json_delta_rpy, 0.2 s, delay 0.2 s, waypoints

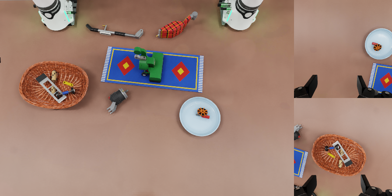R 525 -495 458, -10 2 -100, 23 -97 -4, 80. L 537 512 449, 1 0 -100, 3 -100 0, 72. Camera 844 27 1039, -33 -2 -94, -2 100 -2

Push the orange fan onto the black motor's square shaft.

{"right": {"position": {"x": -4.1, "y": 40.9, "z": -41.0}, "rotation": {"roll": 5.2, "pitch": -0.3, "yaw": 14.0}}, "left": {"position": {"x": -8.1, "y": -29.8, "z": -39.4}, "rotation": {"roll": -0.7, "pitch": -3.2, "yaw": 2.5}, "grip": 0.81}}
